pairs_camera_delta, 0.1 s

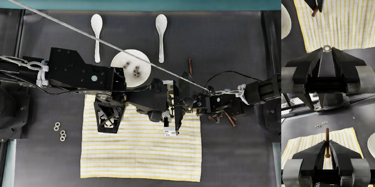R 5 44 703, -98 7 17, 2 -89 46, 4. L -70 40 650, -3 28 96, -8 96 -28, 14. Camera 797, -1 -27 -96

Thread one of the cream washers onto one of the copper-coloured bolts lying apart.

R: position x=-7 y=-6 z=+3 rotation rx=+4.4 ry=-4.2 rz=+1.6 grip=-4 | L: position x=+22 y=-12 z=-8 rotation rx=+0.0 ry=+0.2 rz=-1.5 grip=-14
